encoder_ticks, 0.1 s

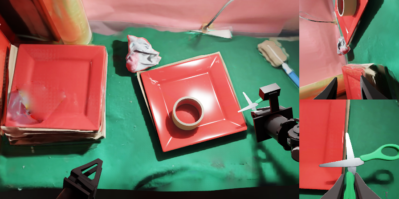R joints -42 -77 84 127 -87 -17 -39, 425 -250 88, 58 18 -79, 28 -96 -1, 15. L joints -37 79 -29 -140 -49 31 -8, 284 172 143, 77 -50 -40, -31 25 -92, 31. Camera 166 49 946, 34 -1 -94, -3 -100 0
1567,1177,3006,3498,1053,1856,1608,15,1624,2942,1718,459,1487,2397,1958,31

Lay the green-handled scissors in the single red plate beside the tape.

1557,1223,2983,3468,1088,1794,1658,0,1623,2942,1717,459,1491,2395,1959,31
